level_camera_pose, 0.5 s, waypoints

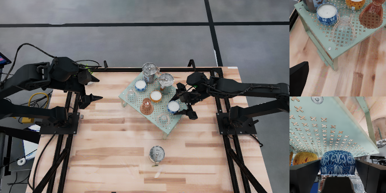R 137 745 288, -74 65 -19, 24 -1 -97, 62. L -202 622 324, 67 72 20, 27 1 -96, 79. Camera 934, 0 91 42, 100 0 0
R534686322426565481524499403062 L450655331567572520527501404079

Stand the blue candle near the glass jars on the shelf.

R534690322427566482524501403073 L450655331566573519527501404080
